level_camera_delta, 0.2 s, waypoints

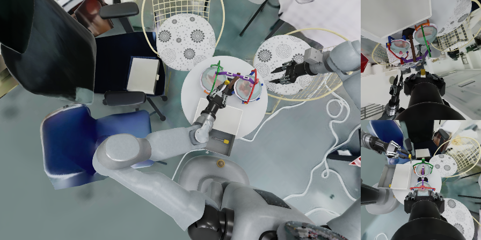R 419 871 304, -40 91 9, 25 1 97, 44. L 207 873 274, 48 22 85, -82 -21 53, 19. Camera 1141, 0 99 12, 100 0 0

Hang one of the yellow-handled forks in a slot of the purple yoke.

R500500499500500500501 L514482527506488488481
